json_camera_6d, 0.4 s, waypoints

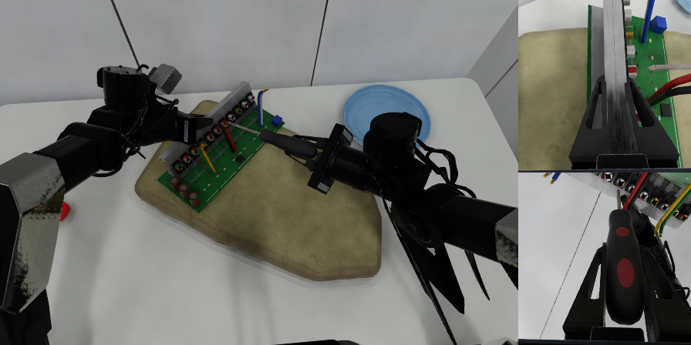R 61 -45 583, -74 -34 58, -42 91 -1, 26. L -105 -104 671, 67 -22 71, 73 35 -59, 16. Camera 646, 0 -48 -88
{"right": {"position": [0.061, -0.045, 0.583], "rotation": [0.526, 0.253, 0.812, -0.422, 0.907, -0.009], "gripper": 0.026}, "left": {"position": [-0.105, -0.104, 0.671], "rotation": [0.121, -0.911, -0.394, 0.730, 0.351, -0.586], "gripper": 0.016}}

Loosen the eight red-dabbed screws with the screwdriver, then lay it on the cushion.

{"right": {"position": [0.056, -0.045, 0.590], "rotation": [0.456, 0.400, 0.795, -0.498, 0.855, -0.144], "gripper": 0.000}, "left": {"position": [-0.107, -0.102, 0.673], "rotation": [0.126, -0.920, -0.372, 0.736, 0.338, -0.586], "gripper": 0.000}}
